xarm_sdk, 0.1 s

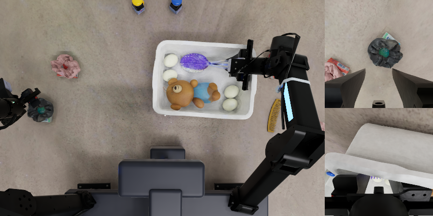R 487 -243 73, 21 61 -77, -97 2 -25, 34. L 323 458 121, 8 4 -100, -59 81 -1, 52. Camera 304 16 853, 2 -1 -100, 1 -100 2
right.set_servo_cartesian([487.0, -243.3, 73.4, -162.0, 36.4, -80.2])
right.set_gripper_position(349)
left.set_servo_cartesian([322.9, 458.4, 121.4, -179.4, 5.1, -143.9])
left.set_gripper_position(528)

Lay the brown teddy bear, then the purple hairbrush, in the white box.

right.set_servo_cartesian([488.2, -248.8, 60.0, -163.0, 23.4, -84.4])
right.set_gripper_position(0)
left.set_servo_cartesian([323.0, 458.5, 121.4, -179.4, 5.1, -143.9])
left.set_gripper_position(542)
